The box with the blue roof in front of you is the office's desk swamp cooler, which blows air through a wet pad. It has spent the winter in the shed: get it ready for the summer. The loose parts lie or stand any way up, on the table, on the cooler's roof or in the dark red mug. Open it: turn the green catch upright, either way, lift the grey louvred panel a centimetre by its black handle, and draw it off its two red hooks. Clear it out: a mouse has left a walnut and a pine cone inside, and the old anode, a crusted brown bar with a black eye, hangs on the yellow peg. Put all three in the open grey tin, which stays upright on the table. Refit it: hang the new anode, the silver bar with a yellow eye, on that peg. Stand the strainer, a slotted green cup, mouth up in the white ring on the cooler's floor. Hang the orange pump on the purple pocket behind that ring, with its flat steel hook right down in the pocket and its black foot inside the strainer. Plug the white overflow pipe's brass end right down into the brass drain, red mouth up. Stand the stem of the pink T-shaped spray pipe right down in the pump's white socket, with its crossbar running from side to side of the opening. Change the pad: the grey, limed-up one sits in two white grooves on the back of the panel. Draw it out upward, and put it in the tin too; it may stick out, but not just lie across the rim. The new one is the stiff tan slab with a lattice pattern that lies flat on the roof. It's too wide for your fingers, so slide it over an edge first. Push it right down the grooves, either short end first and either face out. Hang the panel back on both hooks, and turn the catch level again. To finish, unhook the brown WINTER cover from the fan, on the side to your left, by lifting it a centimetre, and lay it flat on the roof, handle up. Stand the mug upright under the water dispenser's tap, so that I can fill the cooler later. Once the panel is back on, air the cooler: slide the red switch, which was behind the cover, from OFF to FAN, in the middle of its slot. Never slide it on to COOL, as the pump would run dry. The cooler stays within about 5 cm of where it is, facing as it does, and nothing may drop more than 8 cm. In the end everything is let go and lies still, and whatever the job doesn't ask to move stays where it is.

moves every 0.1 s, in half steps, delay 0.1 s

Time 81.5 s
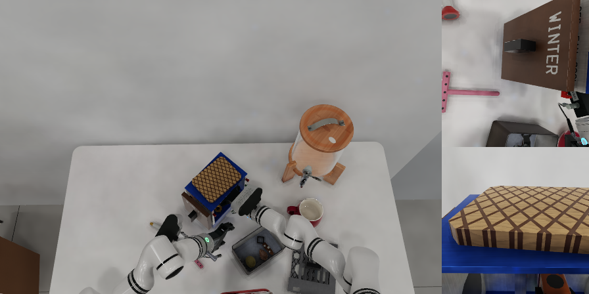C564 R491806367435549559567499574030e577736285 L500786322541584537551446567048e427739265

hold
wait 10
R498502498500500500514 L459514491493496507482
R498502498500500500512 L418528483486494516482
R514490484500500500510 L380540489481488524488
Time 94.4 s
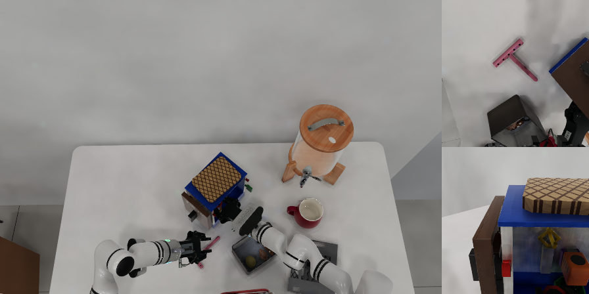C564 R491807353435549558567499575039e585743272 L485786313554581521503473596024e420740253

R533476472 L470542499499550548500
R552484458 L470544497499550548500
R561494451 L470542499499550546500
R553502456 L470542499499550546500
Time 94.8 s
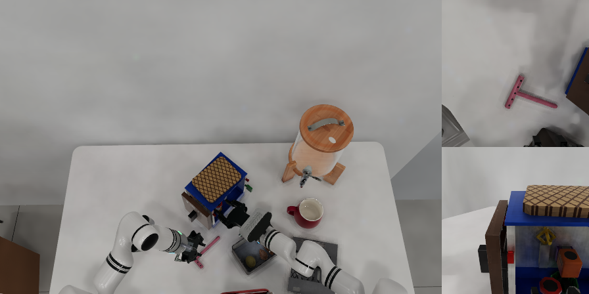C564 R499803345435549558566499575040e592743266 L479796312528596505545482588023e422732270

R542502465 L472540499499550546500
R522502481 L480534498498542538500
R507500493 L484526500499534530500
L492514499500518516500e530502513
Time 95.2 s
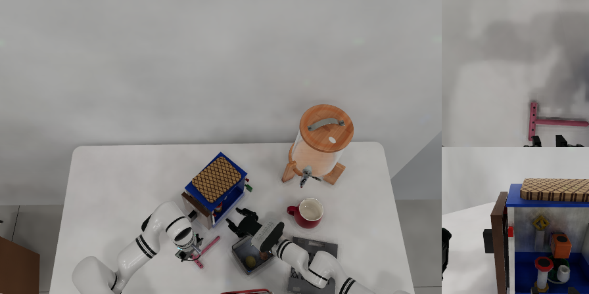C564 R504803341435549558566499575040e598742261 L473803312501600499571500570023e430727280

L500504500500506504500e514508500
hold
hold
hold
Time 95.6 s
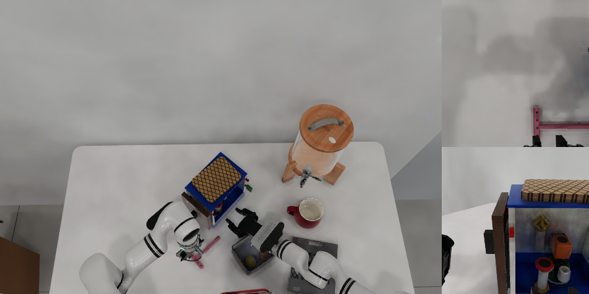C564 R504803341435549558566499575040e598742261 L473804312499600500573501569023e433729281

hold
L493538505
L487578512
L487586510
L493574507
L498558502
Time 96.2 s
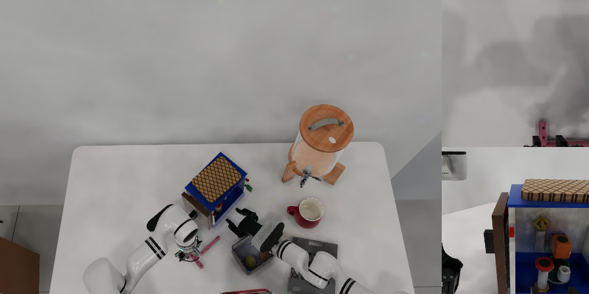C564 R504803341435549558566499575040e598742261 L470819314499600500573501568023e434732278

L500546500
L504524500
L502508500
hold
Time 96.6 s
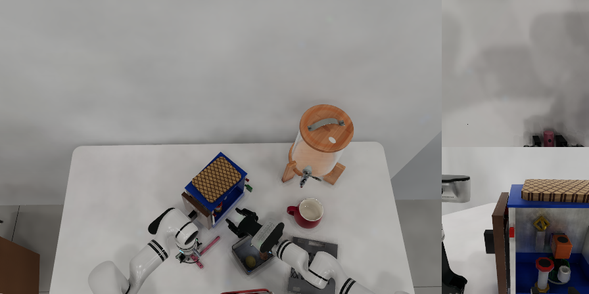C564 R504803341435549558566499575040e598742261 L470825314499600499573501568023e435734277

hold
hold
R500500500500500500482 L500502500500500500477
R500500500500500500482 L500500500498500500477
R500500500500500500488 L500500500500500500488
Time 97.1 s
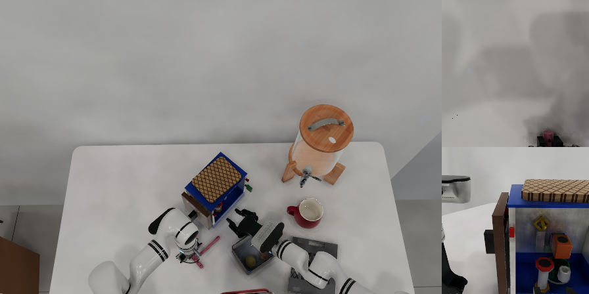C564 R504803341435549558566499575024e598742261 L470825314499600499573501568011e435734277

L500500500500500500490
L500500500500500500489
L500500500500498500489
hold
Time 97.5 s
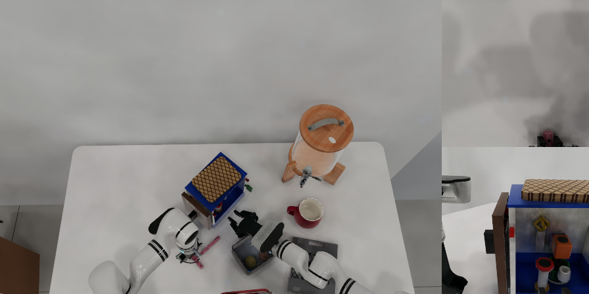C564 R504803341435549558566499575022e598743258 L470825314499600499573501569012e436733278

R511484469519494508500 L508466499492488497490
R519468437540488514500 L518432496483478494490
R532470414546488517500 L530426497473464489490
R532466408546488519500 L537436492464452484490
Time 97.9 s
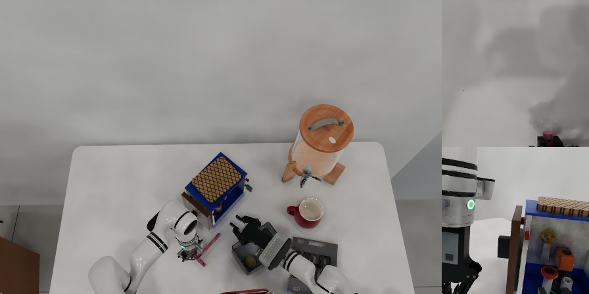C564 R506797333429532562562487578022e599744250 L473817313504599490564505577011e437730281

R532462406548486519500 L543438491462446482490
R530460410548486519500 L545438493462446482490
R524468429538490516500 L543438493462448484490
R518474446530492513500 L543438493462448484490
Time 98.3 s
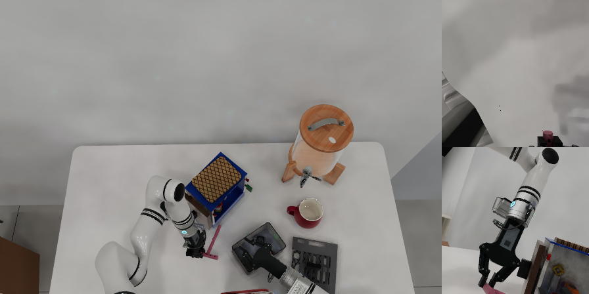C564 R512789315420501560557467576022e596746238 L481805311524592468532523592011e443722289

R509484473517496506500 L545436493462446482490
R501496494 L544436495462446482490
Re505498509 L544438495464446482490
Re507498511 L544438495464446482490e467514490
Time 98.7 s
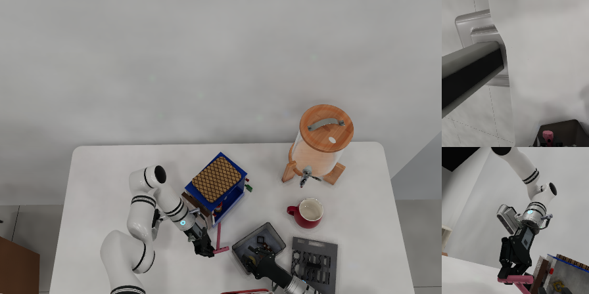C564 R513786310419492558557462573022e593748239 L492791309552575459496550586011e445716292

L539440492462448482490
L535444490462448482490
L531452492470458483490
L523466491476466487490
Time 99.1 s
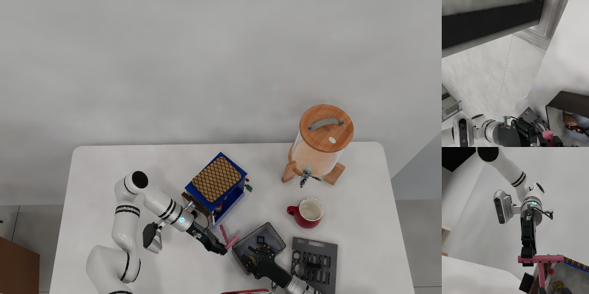C564 R513787310419492558556462573022e593748240 L500779308574557465476572565012e438723287

L511482495487482493490
L504496498498496496490
hold
hold
